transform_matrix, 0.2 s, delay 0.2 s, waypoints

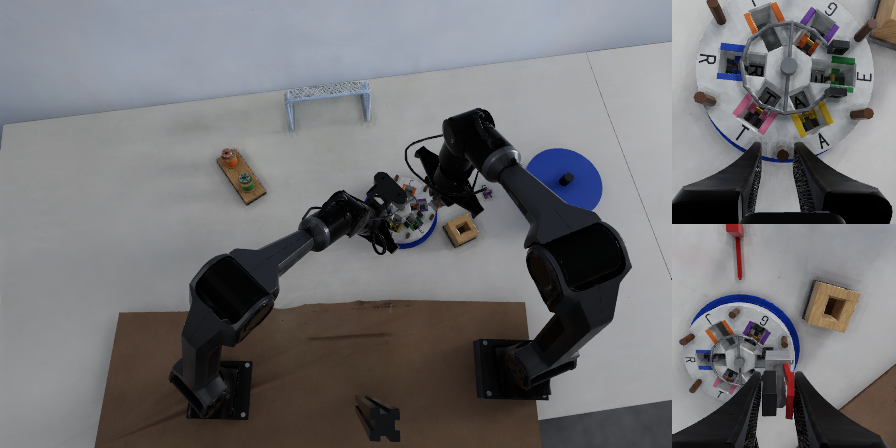R 325 -179 147, -1 1 -100, -83 -56 0, 21. L 308 -54 54, 22 -31 -93, -80 -60 1, 24. Camera -11 44 991, 33 -1 -95, -7 -100 -1
right matrix: 0.558 -0.830 -0.006 0.325 -0.830 -0.558 0.007 -0.179 -0.009 0.002 -1.000 0.147; gripper: 0.021
left matrix: 0.557 -0.800 0.222 0.308 -0.739 -0.600 -0.307 -0.054 0.379 0.007 -0.925 0.054; gripper: 0.024

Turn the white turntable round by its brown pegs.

right matrix: 0.555 -0.832 0.000 0.324 -0.832 -0.555 -0.001 -0.181 0.000 0.000 -1.000 0.147; gripper: 0.010
left matrix: 0.361 -0.920 0.153 0.347 -0.849 -0.392 -0.354 -0.043 0.386 -0.002 -0.923 0.057
